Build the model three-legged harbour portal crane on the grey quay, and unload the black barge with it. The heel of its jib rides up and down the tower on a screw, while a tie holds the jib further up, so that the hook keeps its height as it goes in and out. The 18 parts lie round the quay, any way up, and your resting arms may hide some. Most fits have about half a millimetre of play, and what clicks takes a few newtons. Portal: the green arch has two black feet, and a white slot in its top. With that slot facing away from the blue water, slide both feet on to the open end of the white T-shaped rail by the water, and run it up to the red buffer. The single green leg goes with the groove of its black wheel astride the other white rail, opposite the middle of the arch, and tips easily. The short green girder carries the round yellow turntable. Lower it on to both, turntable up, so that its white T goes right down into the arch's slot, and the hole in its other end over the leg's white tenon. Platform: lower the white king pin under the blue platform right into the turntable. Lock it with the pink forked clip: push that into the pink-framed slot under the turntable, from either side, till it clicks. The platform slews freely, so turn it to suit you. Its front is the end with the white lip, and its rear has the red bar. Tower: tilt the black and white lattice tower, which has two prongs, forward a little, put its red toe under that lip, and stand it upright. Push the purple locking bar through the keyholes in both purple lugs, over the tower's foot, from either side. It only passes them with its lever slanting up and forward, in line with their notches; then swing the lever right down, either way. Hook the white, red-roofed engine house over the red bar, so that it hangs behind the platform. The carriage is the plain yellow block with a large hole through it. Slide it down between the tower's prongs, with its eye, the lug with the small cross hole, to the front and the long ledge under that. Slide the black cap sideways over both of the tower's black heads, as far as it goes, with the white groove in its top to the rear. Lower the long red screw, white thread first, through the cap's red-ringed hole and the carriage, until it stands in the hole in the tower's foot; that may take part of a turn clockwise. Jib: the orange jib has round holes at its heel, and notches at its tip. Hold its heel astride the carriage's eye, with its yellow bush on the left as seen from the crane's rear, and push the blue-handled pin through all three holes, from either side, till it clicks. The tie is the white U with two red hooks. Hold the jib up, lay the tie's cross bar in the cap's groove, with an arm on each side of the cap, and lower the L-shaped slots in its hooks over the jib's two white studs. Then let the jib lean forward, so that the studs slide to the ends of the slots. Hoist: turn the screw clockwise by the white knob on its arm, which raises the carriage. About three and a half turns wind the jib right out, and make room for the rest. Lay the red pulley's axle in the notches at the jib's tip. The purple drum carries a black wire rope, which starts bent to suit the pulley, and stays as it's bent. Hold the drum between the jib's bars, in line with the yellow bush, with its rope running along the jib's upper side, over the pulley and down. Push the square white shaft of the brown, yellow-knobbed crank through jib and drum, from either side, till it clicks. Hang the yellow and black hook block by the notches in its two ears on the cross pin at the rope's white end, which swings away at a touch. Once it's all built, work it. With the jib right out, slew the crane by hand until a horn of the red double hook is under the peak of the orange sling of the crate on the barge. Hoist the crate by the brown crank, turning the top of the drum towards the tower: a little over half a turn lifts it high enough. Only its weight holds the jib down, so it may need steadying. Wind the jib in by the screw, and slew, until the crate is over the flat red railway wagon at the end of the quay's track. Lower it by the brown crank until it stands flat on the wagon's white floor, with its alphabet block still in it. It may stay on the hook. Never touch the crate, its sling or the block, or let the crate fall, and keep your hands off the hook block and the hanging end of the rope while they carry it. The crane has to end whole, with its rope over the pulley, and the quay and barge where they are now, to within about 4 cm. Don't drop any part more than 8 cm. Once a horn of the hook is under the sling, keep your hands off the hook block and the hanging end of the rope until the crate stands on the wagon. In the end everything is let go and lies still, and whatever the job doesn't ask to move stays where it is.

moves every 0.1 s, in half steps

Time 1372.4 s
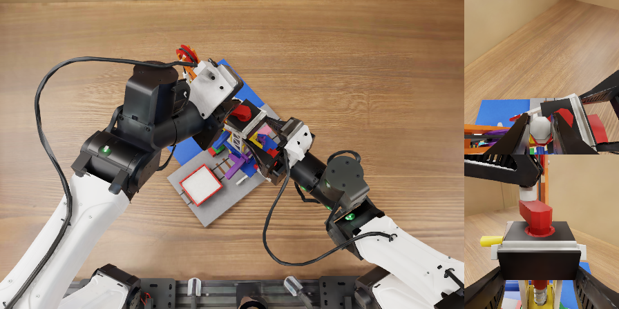C572 R507665320425507566566499575054 L496648327564553556565503424015

L548502441497522492500
L552502442497526492500
L556502440497530492500
L562502440497534490500
L562502440497536490500
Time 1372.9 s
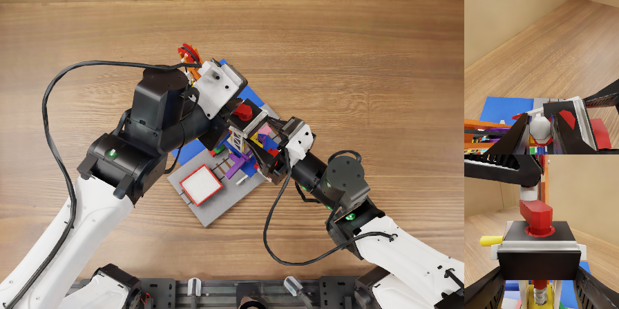C572 R507665320425507566566500575054 L497648328560553560569504428015

L564502442497538490500
L566502443497538490500
L566502443497540490500
R496500498 L564502440495540490500
R496500498 L564502440495542490500
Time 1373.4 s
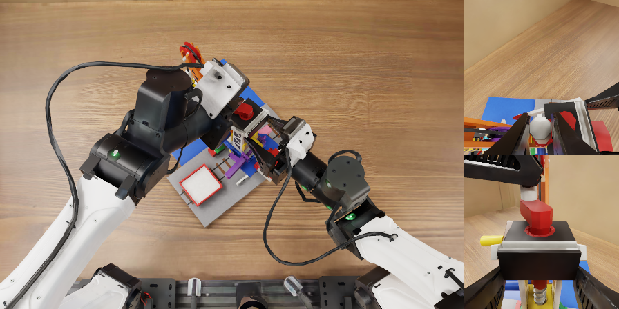C572 R508665321426507567567500574054 L498648328559553561570505429016

R496500496 L564502440495542490500
R496500496 L564502440495542490500
R496500498 L562502440495542490500
R496500498 L562502440495542488500
R496500498 L564502440495542488500
R496500498 L562502440495542490500
R496500498 L562502440495542490500
R496500496 L562502440495542490500
R496500496 L562502440495542490500
R496500496 L562502440495542490500
R496500496 L500500500500500500500
R494500496
R496500496 L504500496
R496500498 L504500494
R496500498 L505500492
